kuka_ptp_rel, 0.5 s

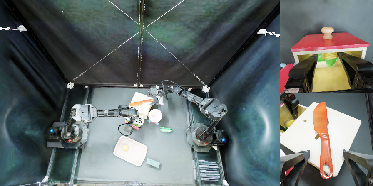R joints -51 11 23 60 46 -98, 255 -84 125, -11 71 -70, 99 15 0, 62. L joints 13 27 0 1 65 125, 107 26 51, -1 2 -100, 40 92 2, 46. Camera -222 11 1227, 44 -2 -90, 2 -100 3

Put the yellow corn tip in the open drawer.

R: PTP_REL {A1 0.03, A2 0.00, A3 0.05, A4 0.04, A5 -0.08, A6 -0.05}
R: GRIP(63.4)
L: PTP_REL {A1 -0.39, A2 -3.43, A3 -3.95, A4 -0.15, A5 7.17, A6 -1.55}
L: GRIP(46.9)
